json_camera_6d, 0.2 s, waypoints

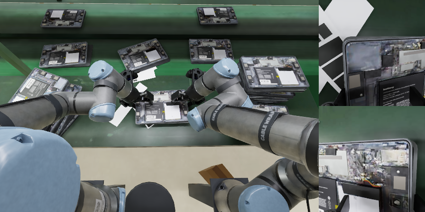R 100 -7 798, -43 40 81, 90 14 40, 88. L -74 -4 791, 40 36 84, 92 -21 -34, 88. Camera 767, 2 -41 -91
{"right": {"position": [0.100, -0.007, 0.798], "rotation": [-0.046, -0.908, 0.417, 0.904, 0.139, 0.404], "gripper": 0.088}, "left": {"position": [-0.074, -0.004, 0.791], "rotation": [-0.049, -0.909, 0.414, 0.916, -0.205, -0.343], "gripper": 0.088}}

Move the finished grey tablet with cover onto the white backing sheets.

{"right": {"position": [0.077, 0.003, 0.789], "rotation": [-0.002, -0.908, 0.418, 0.901, 0.179, 0.395], "gripper": 0.088}, "left": {"position": [-0.092, 0.002, 0.786], "rotation": [-0.005, -0.910, 0.415, 0.914, -0.173, -0.367], "gripper": 0.088}}
